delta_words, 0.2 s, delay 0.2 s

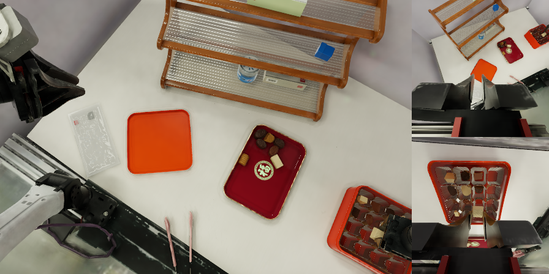R 431 664 -56, 32 93 -18, -48 -1 -88, 26. L -210 390 199, 73 48 49, 56 -1 -83, 20. Camera 762, 1 96 27, 100 -1 0

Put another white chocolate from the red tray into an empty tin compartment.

R right 3 down 15 away 3 tipaway 1 tipright 1 close 6 L tipaway 0 close 1
